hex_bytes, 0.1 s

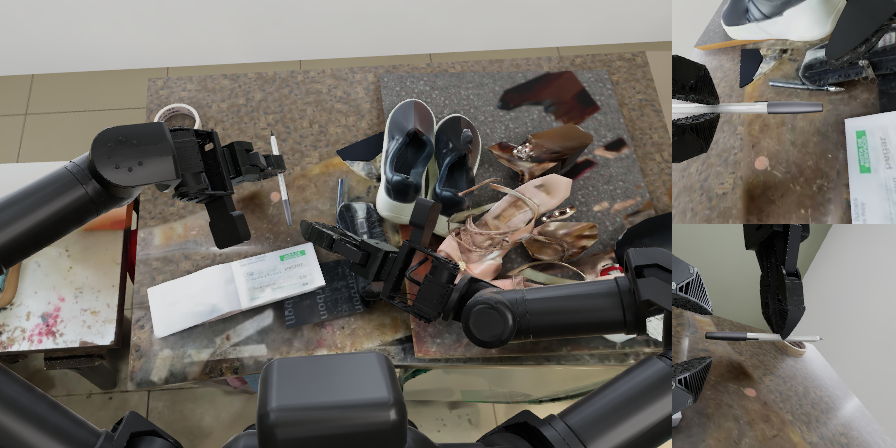R -38 866 370, -78 29 55, 50 82 28, 41. L -99 858 477, 43 81 41, -86 50 -10, 7. Camera 990, 1 92 40, 100 -1 0

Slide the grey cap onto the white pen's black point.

7F18028397F87ED814B56800800800800800800FFF
